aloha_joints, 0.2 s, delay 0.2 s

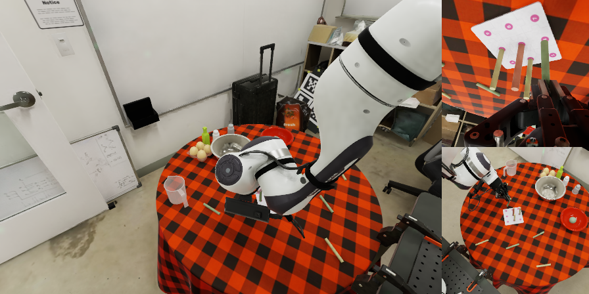R joints 24 42 -6 -108 -51 133 125, 594 77 111, 15 -58 -80, 92 39 -11, 8. Camera 304 512 709, 59 -52 -62, -69 -73 -4
[0.421, 0.733, -0.106, -1.883, -0.882, 2.315, 2.188, 0.09]

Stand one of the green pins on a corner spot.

[0.538, 0.889, -0.213, -1.727, -0.958, 2.166, 2.426, 0.01]
